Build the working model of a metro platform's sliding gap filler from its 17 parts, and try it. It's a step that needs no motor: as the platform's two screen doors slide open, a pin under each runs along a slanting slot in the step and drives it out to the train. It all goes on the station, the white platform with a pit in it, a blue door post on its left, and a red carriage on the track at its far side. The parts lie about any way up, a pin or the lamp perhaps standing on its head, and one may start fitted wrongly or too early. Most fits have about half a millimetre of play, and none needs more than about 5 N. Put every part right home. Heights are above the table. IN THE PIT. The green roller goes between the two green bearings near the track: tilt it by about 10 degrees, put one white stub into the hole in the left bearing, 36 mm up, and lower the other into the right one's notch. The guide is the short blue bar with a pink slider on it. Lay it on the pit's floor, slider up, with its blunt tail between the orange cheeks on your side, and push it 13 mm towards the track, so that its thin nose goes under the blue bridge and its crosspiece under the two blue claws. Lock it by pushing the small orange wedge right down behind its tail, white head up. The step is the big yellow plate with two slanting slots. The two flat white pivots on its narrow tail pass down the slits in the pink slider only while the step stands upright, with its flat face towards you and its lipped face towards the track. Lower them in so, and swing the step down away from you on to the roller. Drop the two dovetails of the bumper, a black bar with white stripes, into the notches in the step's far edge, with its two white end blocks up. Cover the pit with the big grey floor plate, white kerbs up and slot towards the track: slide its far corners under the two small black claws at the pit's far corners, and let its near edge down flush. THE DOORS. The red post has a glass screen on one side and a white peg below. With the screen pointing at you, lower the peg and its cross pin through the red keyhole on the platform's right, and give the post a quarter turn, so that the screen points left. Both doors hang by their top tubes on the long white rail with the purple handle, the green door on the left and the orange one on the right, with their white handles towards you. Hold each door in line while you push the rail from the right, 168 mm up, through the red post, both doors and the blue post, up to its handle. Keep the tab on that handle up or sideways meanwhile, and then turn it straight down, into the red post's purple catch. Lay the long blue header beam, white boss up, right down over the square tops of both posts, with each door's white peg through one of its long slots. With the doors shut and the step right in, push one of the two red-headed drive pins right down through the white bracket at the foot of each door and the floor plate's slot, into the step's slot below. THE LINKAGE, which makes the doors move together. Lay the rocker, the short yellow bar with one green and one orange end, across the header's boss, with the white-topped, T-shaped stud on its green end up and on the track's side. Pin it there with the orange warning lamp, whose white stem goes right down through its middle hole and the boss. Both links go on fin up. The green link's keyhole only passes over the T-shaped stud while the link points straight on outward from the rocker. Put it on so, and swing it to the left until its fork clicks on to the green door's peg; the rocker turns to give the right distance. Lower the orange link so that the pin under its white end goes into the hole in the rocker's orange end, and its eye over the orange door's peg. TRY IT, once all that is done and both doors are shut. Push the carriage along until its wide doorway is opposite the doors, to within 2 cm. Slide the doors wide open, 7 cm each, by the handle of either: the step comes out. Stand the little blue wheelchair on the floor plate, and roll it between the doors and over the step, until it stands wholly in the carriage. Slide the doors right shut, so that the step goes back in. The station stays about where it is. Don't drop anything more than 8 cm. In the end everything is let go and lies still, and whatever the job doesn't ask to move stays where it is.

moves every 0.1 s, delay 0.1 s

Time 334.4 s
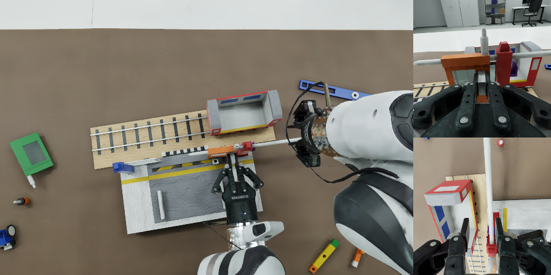C581 R559664281483598508504508400035e638595177 L521685271488525596599507511013e438597176

R546508504473503537500
R543507505473503537500
R542505506473502536500
R542503508473502535500
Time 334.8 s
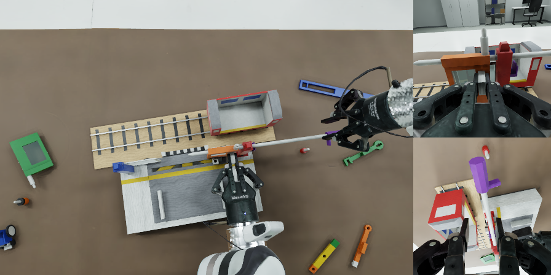C581 R577667284456589490497487401035e654607181 L521685271488525596599507511013e438597176

R541500510473501533500
R540498514473500532500
R531496515475499529500
R524495517478498526500
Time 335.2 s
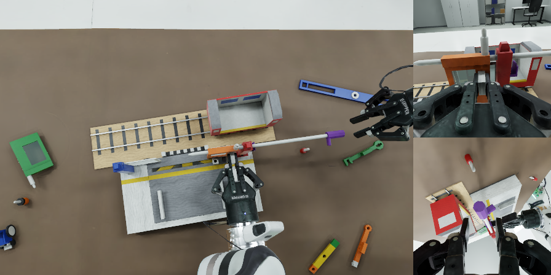C581 R596670285432567472499460408035e664623187 L521685271488525596599507511013e438597176

R507496512484498521500
R493496508488498516500
R479495501493498511500
R472493495496498507500
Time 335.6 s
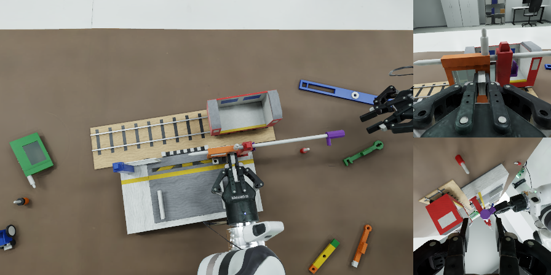C581 R602674288421548462508446416035e664637196 L521685271488525596599507511013e438597176

R476489495498498504500
R480487496499499503500
R484486498
R485485499
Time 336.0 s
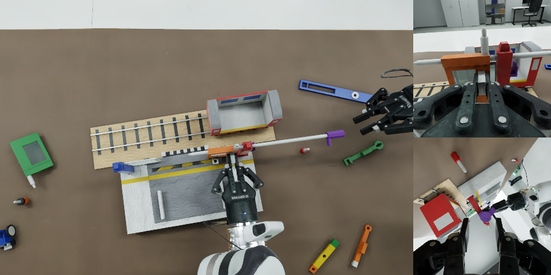C581 R599676287420545460510445417035e664639197 L521685271488525596599507511013e438597176

R486485498
R486485498
R488488498
R493492498
